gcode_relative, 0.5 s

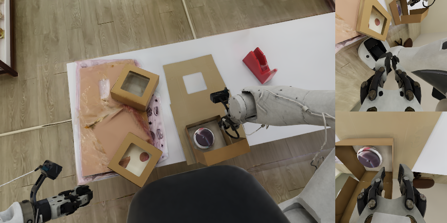R 342 -281 96, -1 6 -100, 7 -100 -6, 36. L 203 244 289, 10 -76 -64, -34 -63 69, 0. Camera 183 7 999, 29 -7 -95, -24 -97 0

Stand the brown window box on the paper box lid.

T1 G91 G1 X1.1 Y0.1 Z-36.9 A0.0 B-0.1 C-0.3 S1.3
